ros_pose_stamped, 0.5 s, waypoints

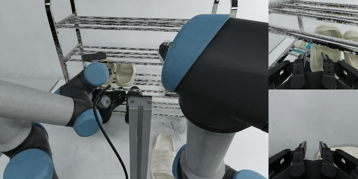R 348 -376 184, -1 1 -100, -100 2 1, 30. L 469 236 280, 83 31 -47, 35 -94 0, 34. Camera -244 -20 693, 82 9 -57, 10 -99 0
right_pose: {position: {x: 0.3484, y: -0.3762, z: 0.1839}, orientation: {x: -0.702, y: 0.712, z: 0.005, w: 0.000}}
right_gripper: {position: 0.0299}
left_pose: {position: {x: 0.4692, y: 0.2360, z: 0.2799}, orientation: {x: -0.844, y: -0.151, z: -0.506, w: 0.091}}
left_gripper: {position: 0.0340}

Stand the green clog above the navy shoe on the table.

right_pose: {position: {x: 0.3482, y: -0.3761, z: 0.1839}, orientation: {x: -0.702, y: 0.712, z: 0.004, w: 0.000}}
left_pose: {position: {x: 0.5006, y: 0.2478, z: 0.2561}, orientation: {x: -0.845, y: -0.150, z: -0.505, w: 0.092}}
left_gripper: {position: 0.0339}
